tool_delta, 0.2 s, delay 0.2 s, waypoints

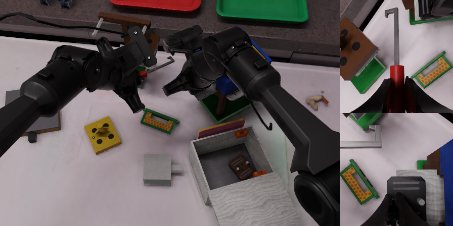R 43 607 443, -23 90 37, 86 1 51, 5. L -73 570 428, 30 80 52, 48 34 -81, 14. Camera 752, 0 86 51, 100 0 0

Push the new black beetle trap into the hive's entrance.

R494506508500499500495 L499500500500501501486
